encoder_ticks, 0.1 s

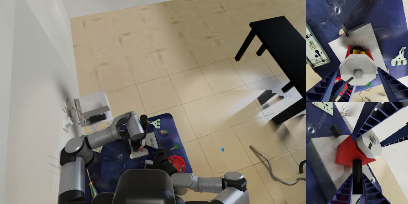R joints -38 -53 86 -120 42 46 -49, 349 -29 130, 69 59 -42, 66 -27 71, 20. L joints -72 32 -56 -88 70 94 -60, 375 31 170, -1 0 -100, 99 -13 -1, 83. Camera 73 -40 1272, 46 0 -89, 1 -100 1
1621,1441,3021,681,2521,2577,1494,20,1230,2407,1414,1052,2840,3122,1365,83

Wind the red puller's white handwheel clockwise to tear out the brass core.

1621,1441,3021,681,2521,2577,1494,0,1230,2407,1414,1049,2839,3123,1364,80
